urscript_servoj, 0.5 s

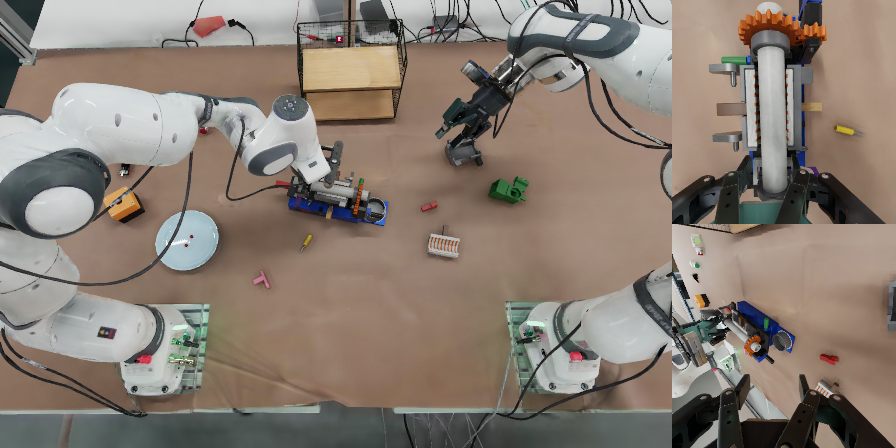R joints 18 15 -6 -116 47 105 -19, 462 -242 219, -38 61 -70, 0 -76 -65, 60. L joints -11 23 -33 -124 17 143 47, 399 125 100, 0 -2 -100, -97 23 -1, 48. Camera -57 34 1055, 33 2 -94, -1 -100 -2
servoj([0.3186, 0.2596, -0.1049, -2.0273, 0.8162, 1.8411, -0.3381]) # right
rq_move(70) # right
servoj([-0.2002, 0.3941, -0.5771, -2.1604, 0.3030, 2.5001, 0.8263]) # left
rq_move(107) # left

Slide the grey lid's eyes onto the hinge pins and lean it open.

servoj([0.3186, 0.2585, -0.1049, -2.0284, 0.8162, 1.8411, -0.3381]) # right
rq_move(71) # right
servoj([-0.1955, 0.3751, -0.5819, -2.1736, 0.2981, 2.4967, 0.8294]) # left
rq_move(106) # left
